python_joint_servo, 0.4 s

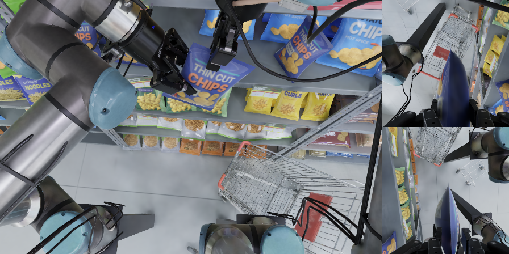R joints 93 -95 63 -49 -78 -82, 345 -67 419, -18 21 -96, -98 9 20, 32. L joints 53 -104 100 -106 -129 47, 339 -27 336, -18 -66 -73, 98 -8 -17, 45. Camera 75 -41 840, 31 2 -95, 6 -100 0
right.servo_j([1.625, -1.651, 1.098, -0.850, -1.354, -1.428])
right.gripper.move(0.032)
left.servo_j([0.921, -1.808, 1.751, -1.844, -2.251, 0.822])
left.gripper.move(0.045)

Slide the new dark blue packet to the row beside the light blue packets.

right.servo_j([1.397, -1.777, 1.300, -0.863, -1.134, -1.665])
right.gripper.move(0.045)
left.servo_j([0.919, -1.808, 1.750, -1.841, -2.250, 0.822])
left.gripper.move(0.006)
